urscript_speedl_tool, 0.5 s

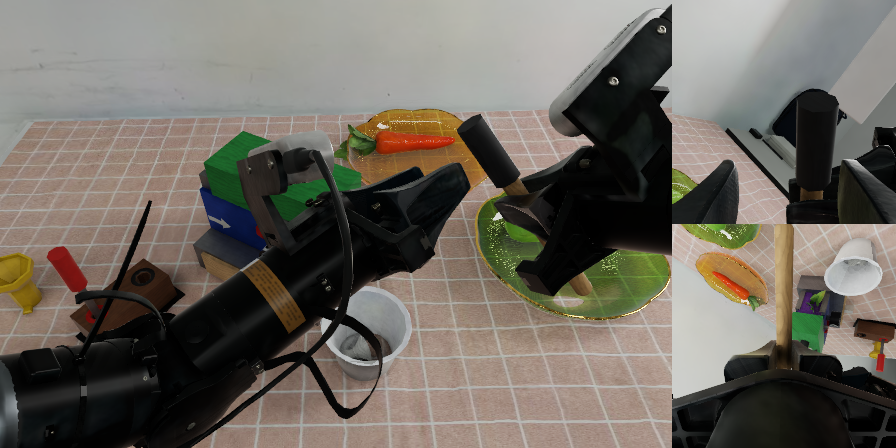R 136 259 277, -39 60 70, -69 31 -65, 13. L 64 234 270, 78 -14 60, 42 -60 -68, 42. Camera 529, -2 71 70, 100 3 0

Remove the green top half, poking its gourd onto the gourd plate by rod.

speedl(in_tool([-0.001, 0.001, -0.001, -0.01, -0.01, 0.00]), a=5) # right
rq_move(255) # right
speedl(in_tool([-0.005, 0.006, 0.013, -0.01, 0.01, -0.02]), a=5) # left
rq_move(150) # left
